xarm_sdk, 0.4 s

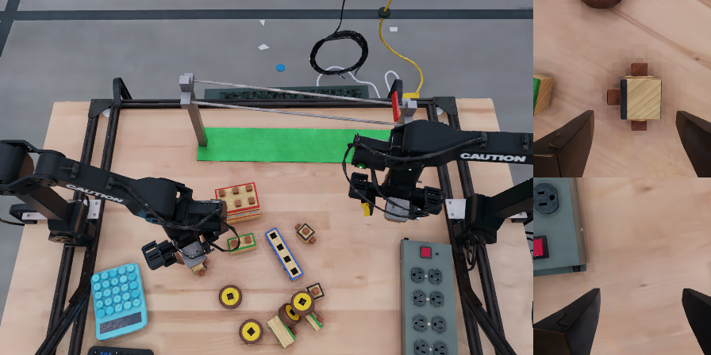R 11 -240 130, -25 5 -97, 22 98 0, 56. L -59 178 57, -21 -11 -97, -49 87 1, 56. Camera -304 2 1023, 41 1 -91, 0 -100 -1
right.set_servo_cartesian([11.4, -239.9, 129.9, -179.9, -14.6, 167.3])
right.set_gripper_position(592)
left.set_servo_cartesian([-58.7, 178.4, 57.4, 179.3, -13.9, -150.4])
left.set_gripper_position(593)

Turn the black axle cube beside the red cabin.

right.set_servo_cartesian([11.4, -239.8, 129.9, -179.8, -14.5, 167.4])
right.set_gripper_position(599)
left.set_servo_cartesian([-59.6, 176.2, 61.4, 174.4, -11.8, -139.1])
left.set_gripper_position(643)
